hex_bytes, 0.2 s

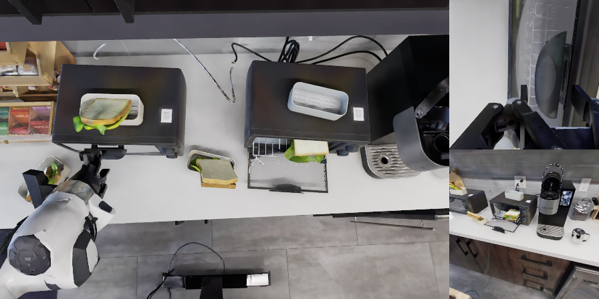R -307 761 128, -2 81 59, -2 -59 81, 53. Camera 963, 3 98 21, 100 -3 0

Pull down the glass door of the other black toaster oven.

8347FF8058057F2814677
